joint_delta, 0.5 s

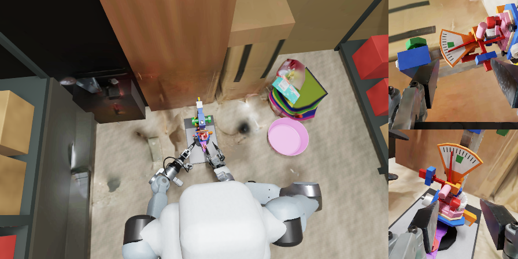R joints -48 51 -57 90 21 12 56, 410 -70 189, 94 26 -24, 33 -89 32, 46. L joints -100 83 156 -82 116 -25 -31, 424 22 201, 73 -67 -13, 5 24 -97, 55. Camera 51 38 1493, 34 -2 -94, -11 -99 -1

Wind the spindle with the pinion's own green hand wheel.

R557454468477349485492499 L500500500500500500500501
